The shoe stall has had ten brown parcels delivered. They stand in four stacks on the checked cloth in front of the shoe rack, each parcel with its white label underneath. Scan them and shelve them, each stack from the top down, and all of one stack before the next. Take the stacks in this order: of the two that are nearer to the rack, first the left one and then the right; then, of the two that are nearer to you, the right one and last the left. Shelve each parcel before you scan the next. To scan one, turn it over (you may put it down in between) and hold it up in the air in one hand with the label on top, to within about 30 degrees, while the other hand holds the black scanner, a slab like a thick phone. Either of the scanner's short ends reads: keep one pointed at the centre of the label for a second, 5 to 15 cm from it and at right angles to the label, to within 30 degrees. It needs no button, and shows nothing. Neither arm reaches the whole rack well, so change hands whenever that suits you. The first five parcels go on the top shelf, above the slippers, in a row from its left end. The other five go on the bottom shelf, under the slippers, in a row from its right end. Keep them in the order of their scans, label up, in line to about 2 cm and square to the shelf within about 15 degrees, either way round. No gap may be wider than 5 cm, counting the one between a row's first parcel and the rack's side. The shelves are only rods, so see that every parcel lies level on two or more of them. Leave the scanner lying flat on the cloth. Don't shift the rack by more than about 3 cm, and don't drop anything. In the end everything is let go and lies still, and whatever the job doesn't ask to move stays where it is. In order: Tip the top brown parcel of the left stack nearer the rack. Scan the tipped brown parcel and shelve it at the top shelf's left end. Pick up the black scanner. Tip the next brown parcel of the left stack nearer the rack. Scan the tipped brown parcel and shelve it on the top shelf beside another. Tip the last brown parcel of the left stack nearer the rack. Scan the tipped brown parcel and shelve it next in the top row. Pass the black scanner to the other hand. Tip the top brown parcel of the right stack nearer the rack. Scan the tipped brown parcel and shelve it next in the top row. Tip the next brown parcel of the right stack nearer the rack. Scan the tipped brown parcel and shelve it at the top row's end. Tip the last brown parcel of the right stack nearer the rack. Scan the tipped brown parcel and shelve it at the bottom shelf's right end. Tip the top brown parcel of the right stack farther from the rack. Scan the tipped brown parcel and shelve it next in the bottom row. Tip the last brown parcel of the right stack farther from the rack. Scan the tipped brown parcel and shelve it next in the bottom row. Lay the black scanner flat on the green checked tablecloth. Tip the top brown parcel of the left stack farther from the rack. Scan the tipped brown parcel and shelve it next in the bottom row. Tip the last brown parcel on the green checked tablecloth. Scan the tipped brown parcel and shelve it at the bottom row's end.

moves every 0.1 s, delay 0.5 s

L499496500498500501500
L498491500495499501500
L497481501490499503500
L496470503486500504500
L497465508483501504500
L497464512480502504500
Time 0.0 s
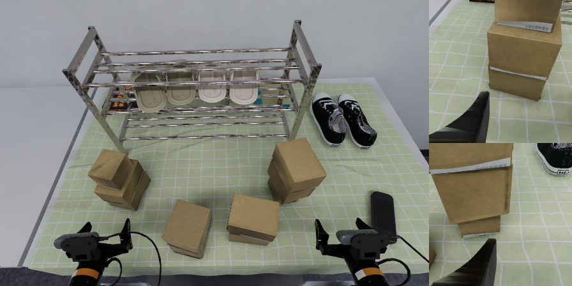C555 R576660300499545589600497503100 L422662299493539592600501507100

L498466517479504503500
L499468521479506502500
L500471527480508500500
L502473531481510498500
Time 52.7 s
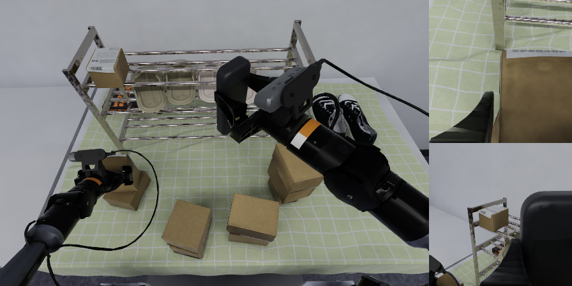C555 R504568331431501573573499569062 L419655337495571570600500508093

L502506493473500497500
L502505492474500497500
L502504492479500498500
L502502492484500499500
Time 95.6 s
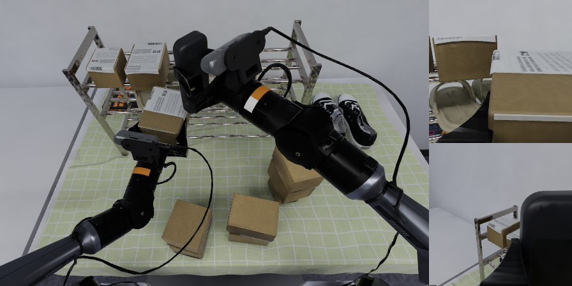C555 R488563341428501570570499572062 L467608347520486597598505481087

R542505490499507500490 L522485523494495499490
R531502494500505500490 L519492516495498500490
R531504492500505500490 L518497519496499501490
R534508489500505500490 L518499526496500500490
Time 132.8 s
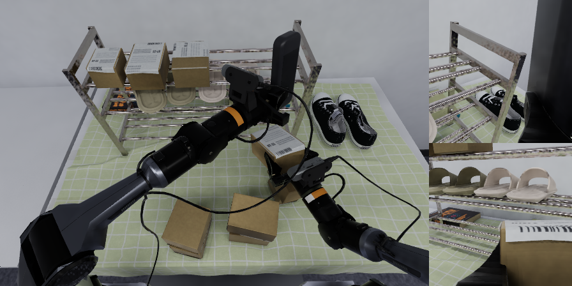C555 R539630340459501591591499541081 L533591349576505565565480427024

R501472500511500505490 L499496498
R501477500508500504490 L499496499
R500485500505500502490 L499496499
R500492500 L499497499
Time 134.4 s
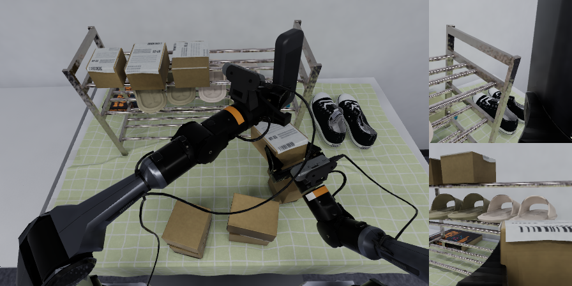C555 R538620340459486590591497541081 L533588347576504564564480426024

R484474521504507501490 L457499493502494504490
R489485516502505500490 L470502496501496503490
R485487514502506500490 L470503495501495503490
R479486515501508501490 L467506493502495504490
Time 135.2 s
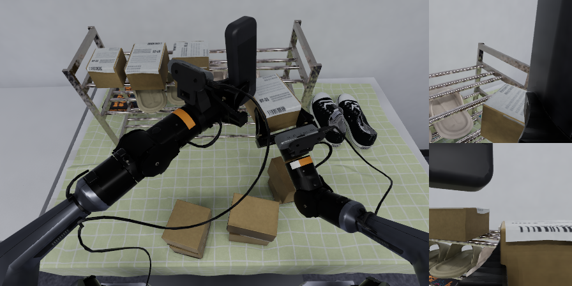C555 R530599351470468590595495530081 L508579342570500572571485431024

R470493512497511501490 L462512487501494504490
R477498508497508500490 L472511492500495503490
R482503513497507499490 L472512491500495503490
R483507518497506499490 L470515489500494503490
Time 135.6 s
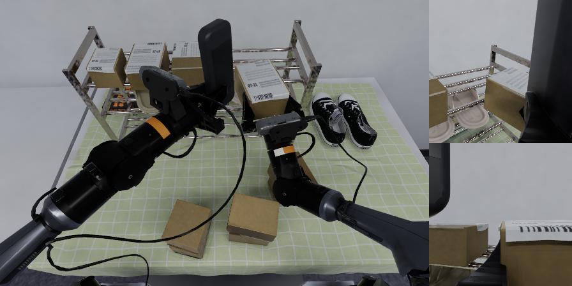C555 R524592356479465591598496521081 L497578338566499575574489434024

R482508524497506499490 L465517485501494504490
R485508517498503499490 L474515490500495503490
R489508523499502499490 L474516489500495503490
R492508531499502499490 L472519487501494504490
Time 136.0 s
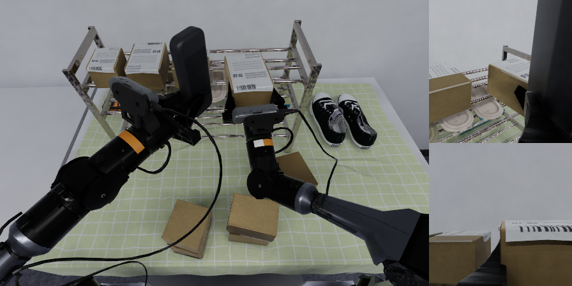C555 R515589359489466594599498511081 L486578333562498578578492438024

R493509536 L470522486501494505490
R495510538499501498490 L476520489500494504490
R494510534 L483517494499496504490
R493509529499500497490 L489515498499497503490
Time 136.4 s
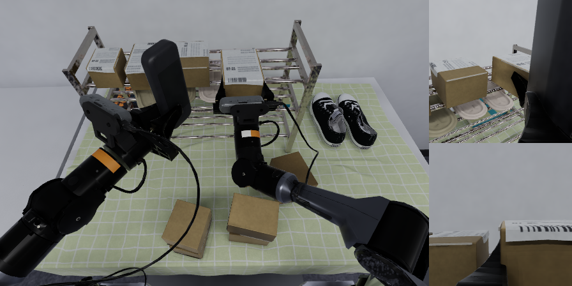C555 R512590366495467594600499505081 L476580327558497581581494442024

R493508523 L492514500499497503490
R494508519499499497490 L495513502498498503490
R494509515499498497490 L498510503498499502490
R495510513499498497490 L499509504
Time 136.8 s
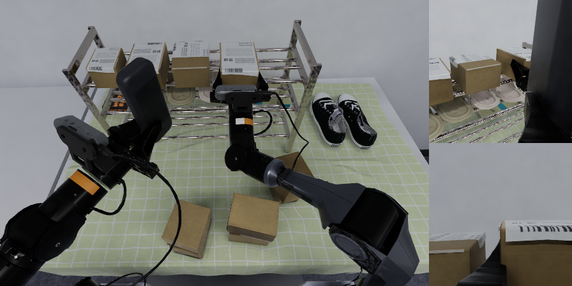C555 R512592377499467594600500501081 L467583321554496584584498446024

R495510511499498498490 L500509505
R495509510 L500510505
R495508508 L500510505
R495509506 L500509505
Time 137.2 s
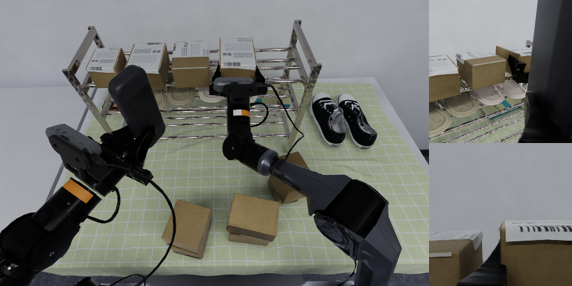C555 R511593383500467594600500500081 L465584320552496585585499447024

R495510505 L501506504
R495509504 L501503503
R495507504 L501502502
R496507503
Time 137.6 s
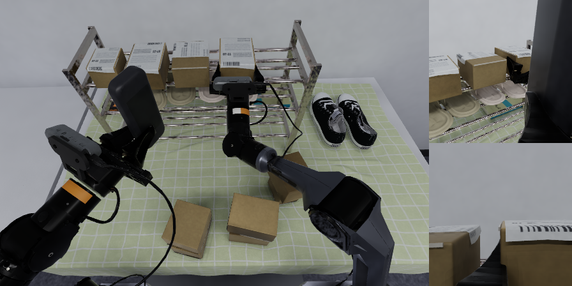C555 R511595386500467594600499499081 L465585320552497585585500448024

R496507503
R496507503
R496507503
R497507503
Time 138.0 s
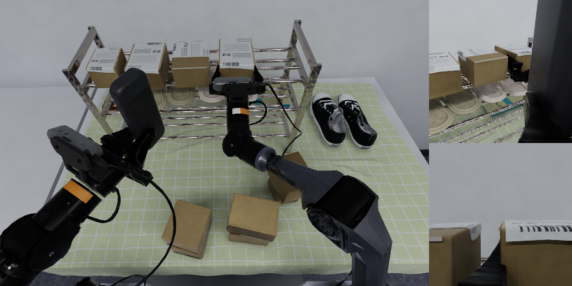C555 R511596387500467594600498500081 L465586320552497585585500448024

R497506502
R497506502
R497506502
R498505502
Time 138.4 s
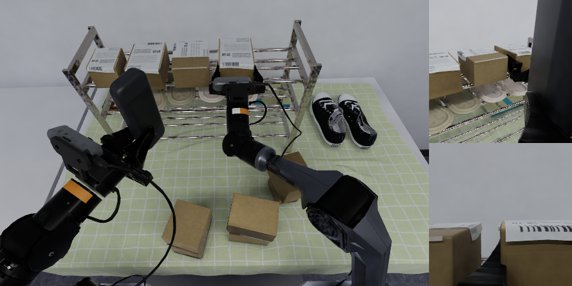C555 R511596387499466594600498500081 L465586320552497585585500448024

R498505501
R498505501
R498504501
R498504501
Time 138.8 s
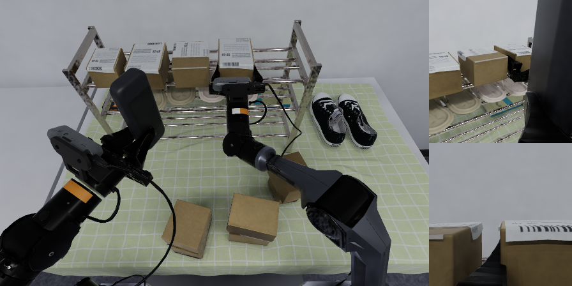C555 R511596387499466594600498501081 L465586320552497585585500448024

R498504501
R499504501
R499503501
R499503500
R499502500
R499502500
R499502500
R499502500
R500502500
hold
R500501500499500500514
R499501500499500500514
R500501500500500500510
R504493498502502500500
R505489497503502500500
R505489497503502500500
R504489497503502500500
R503490497503502500500
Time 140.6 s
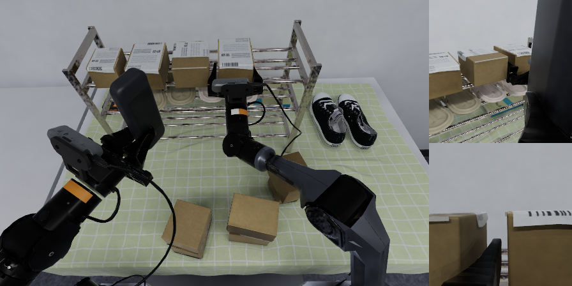C555 R509600388496470595600498503093 L465586320552497585585500448024

R502493498
R502495499
R501497500
R500498500
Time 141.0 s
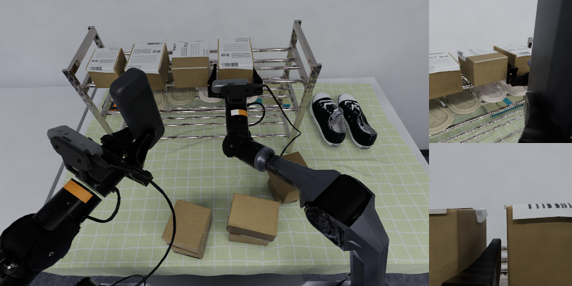C555 R510599388497469595600498502093 L465586320552497585585500448024

hold
hold
hold
hold
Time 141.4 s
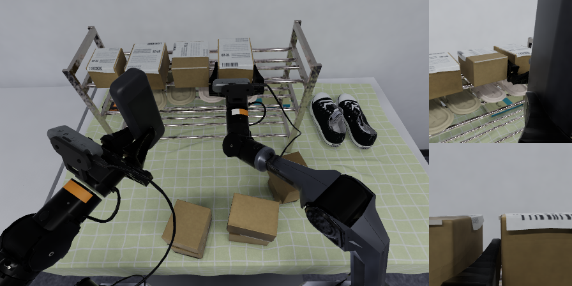C555 R510598388498468595600498501093 L465586320552497585585500448024

R500501497
R499501494499499500500
R500500486498499500500
R500501478
R500499468496500500500
R500498461496500500500
R501499472497500500500
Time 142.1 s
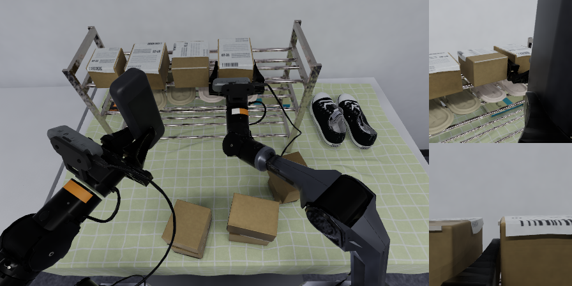C555 R511597387499467594600498501093 L465586320552497585585500448024

R503498476496499500500
R504498476493497499500
R509502484490492497500
R510508494487487496500
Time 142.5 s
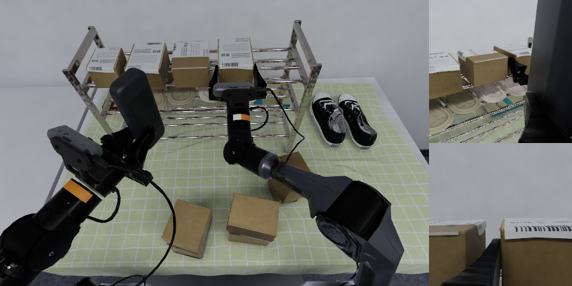C555 R510595377498470595600499502093 L465586320552497585585500448024

R512519501484483495500
R516528505482483495500
R519535501479484494507
R521540496478486494507
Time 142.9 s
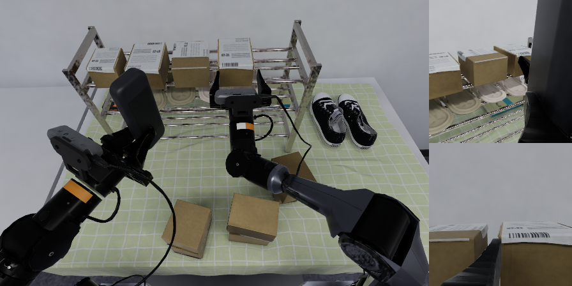C555 R512591369495474596600499505093 L465586320552497585585500448024

R523542491477489494500
R524543488478491495500
R519536489482494496500
R518537486482495496500
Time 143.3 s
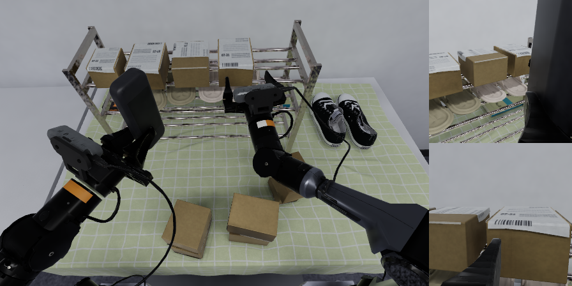C555 R518596369478491597598497522096 L465586320552497585585500448024

R519538483480496495500
R516534485483496496500
R512535482481496496500
R509537478479495496500
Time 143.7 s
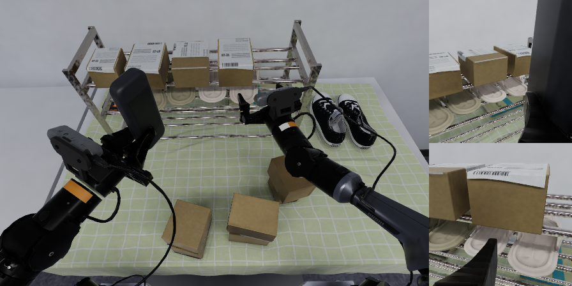C555 R526607366468514594595499532099 L465586320552497585585500448024

R508539472476494494500
R508540469474495493500
R513540467474497492500
R518538467474499491500
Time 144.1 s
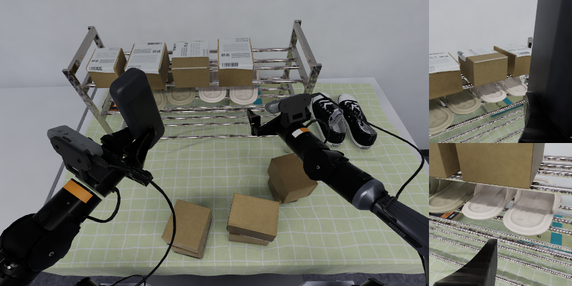C555 R531616361465531588593501537099 L465586320552497585585500448024

R515525478482500493500
R517522477483502493500
R521521475482503493500
R519518479485503494500
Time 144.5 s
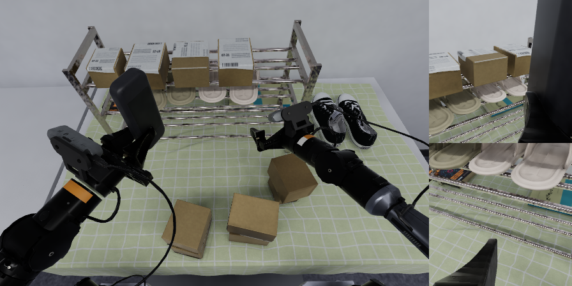C555 R533627352462555575590505543099 L465586320552497585585500448024

R522518477484504493500
R524517475484505492500
R524515477486506493500
R523513479487506493500
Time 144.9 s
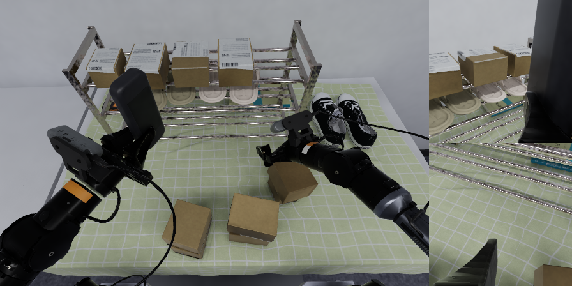C555 R537634343467571562591505542099 L465586320552497585585500448024

R520511482489506494500
R519510483490505495500
R516508486492505496500
R514507488493504496500
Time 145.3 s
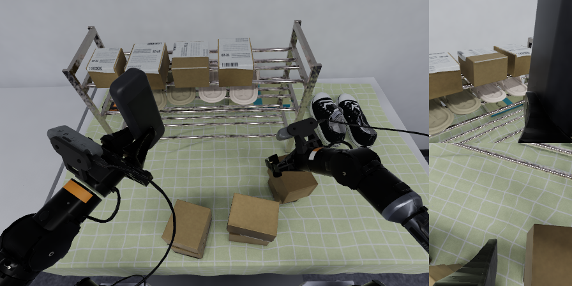C555 R544639336475582551592504539099 L465586320552497585585500448024

R511507491494504497500
R511506492494504497500
R510505492495504497500
R511505492495504497500
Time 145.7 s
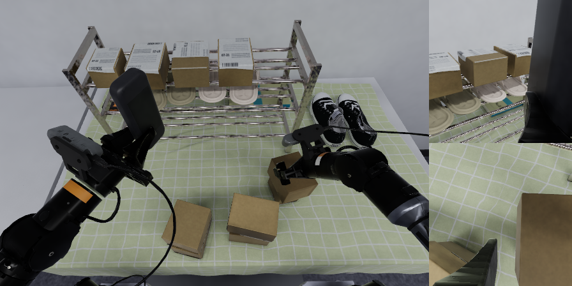C555 R548641331481588544594503535099 L465586320552497585585500448024

R511505492495504497500
R509504493495503498500
R507504495496503499500
R505503497498503499500
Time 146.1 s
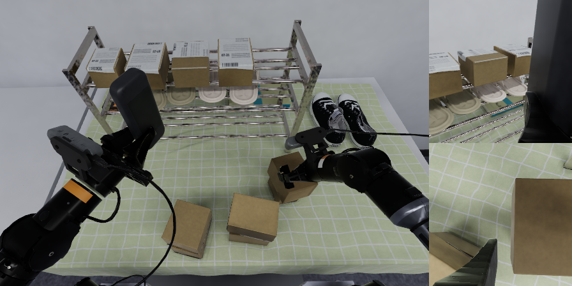C555 R551642328485590540594501533099 L465586320552497585585500448024

R503502498
R503502498
R503503498
R502503498
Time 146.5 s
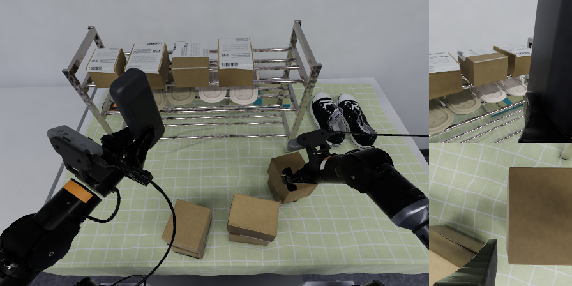C555 R553643327487592537595501531099 L465586320552497585585500448024

R501503498
R501502499
R500502499
R500502499
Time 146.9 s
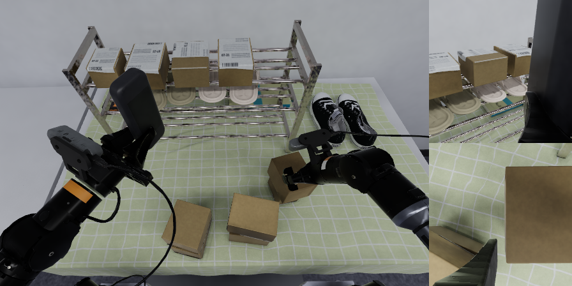C555 R553642327488592538595500530099 L465586320552497585585500448024

hold
hold
R500504502496499499500
R499506505494500499500
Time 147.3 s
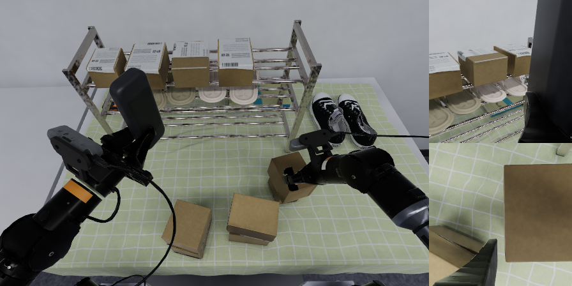C555 R554643326488592537596500529099 L465586320552497585585500448024

R498510510488500497500
R497513515484500496500
R497520515482500495500
R497524511483499496500
R498518506488499498500
R499516503492500499500
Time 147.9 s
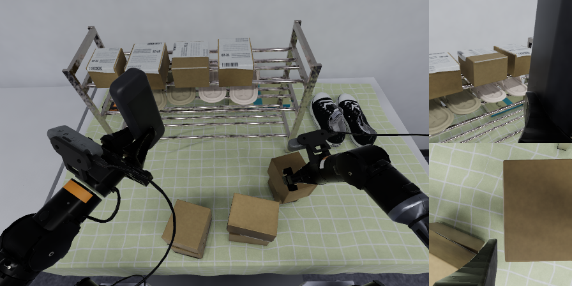C555 R554645327491595531596500529099 L465586320552497585585500448024

R499514502494500499500
R499513502495500500500
R499512502496500500500
R499509501497500500500
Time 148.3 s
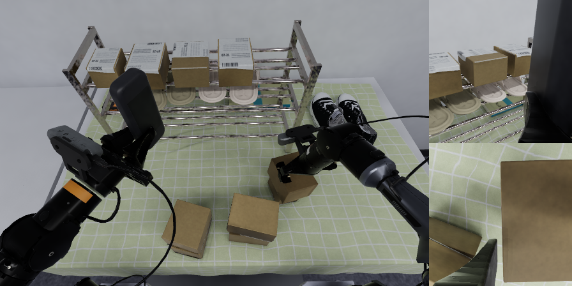C555 R553653331496599512596500529099 L465586320552497585585500448024

R499507501
R499507501498500501500
R499509501497500500500
R499510501497500500500
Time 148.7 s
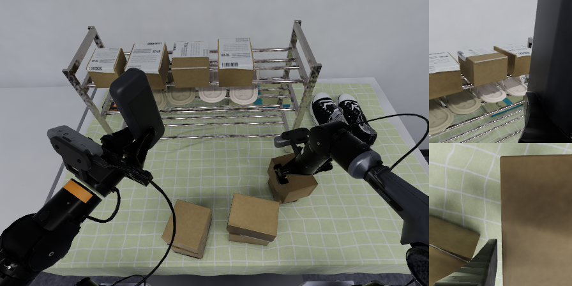C555 R553657331498600506596500529099 L465586320552497585585500448024

R499508501
R499504501
R499502502
R499502502
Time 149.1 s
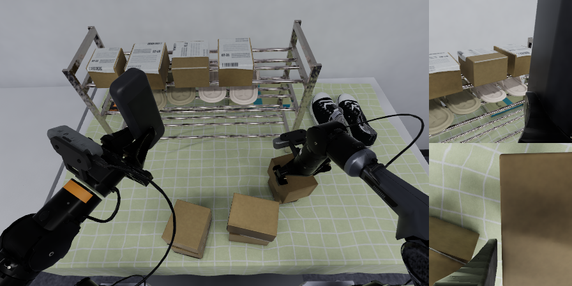C555 R553659331499600504596500529099 L465586320552497585585500448024

R499502501
R499502502
R499502501
R499501501
